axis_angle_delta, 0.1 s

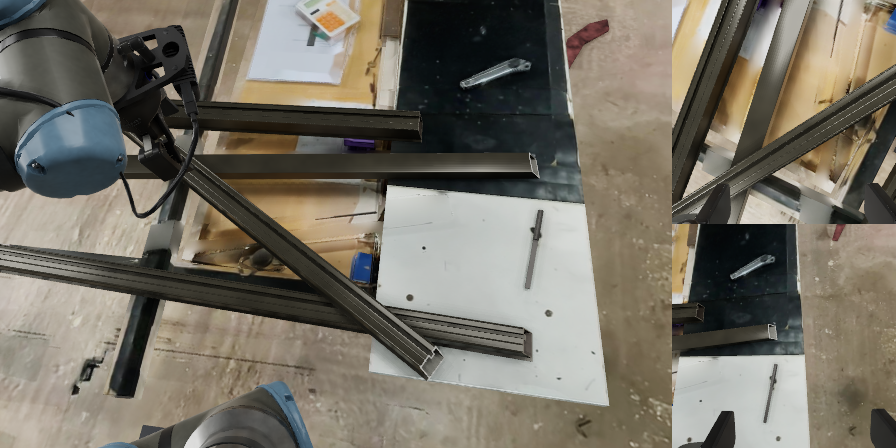R 374 -314 434, 48 1 -88, -2 -100 -2, 88. L 436 294 238, 25 -7 -97, -89 -41 -20, 88. Camera 71 0 759, 44 10 -89, 12 -99 -6

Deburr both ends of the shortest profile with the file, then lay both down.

left position: 0.4 -1.7 -5.4; rotation: 0.23 0.13 -0.96 18.7
